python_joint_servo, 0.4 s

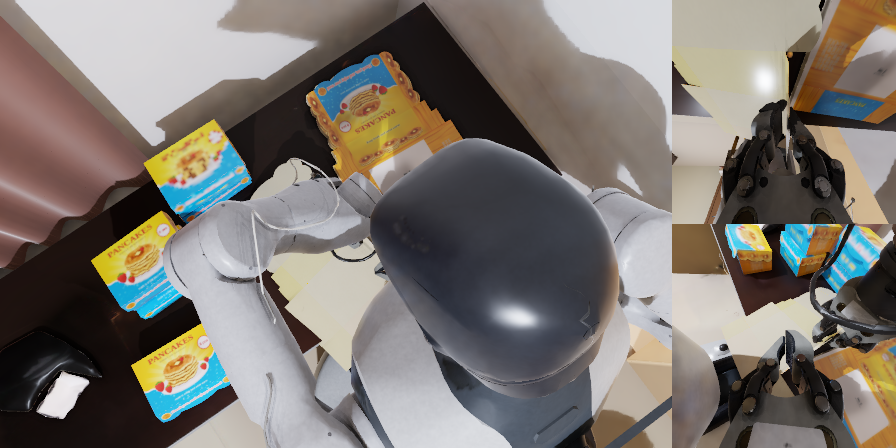R joints -130 -66 70 -128 -109 -31 6, 168 0 157, 42 79 -45, 90 -41 13, 0. L joints -16 -96 48 -96 -114 34 12, 264 -16 99, -2 -5 -100, 17 -98 5, 1. Camera 110 139 1423, 14 -10 -99, -57 -82 0
right.servo_j([-2.274, -1.154, 1.229, -2.235, -1.898, -0.537, 0.113])
right.gripper.move(0.000)
left.servo_j([-0.276, -1.677, 0.837, -1.678, -1.985, 0.595, 0.206])
left.gripper.move(0.001)

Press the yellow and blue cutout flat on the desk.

right.servo_j([-2.066, -1.197, 1.079, -2.237, -1.982, -0.737, 0.392])
left.servo_j([-0.276, -1.673, 0.834, -1.678, -1.984, 0.598, 0.207])
left.gripper.move(0.000)
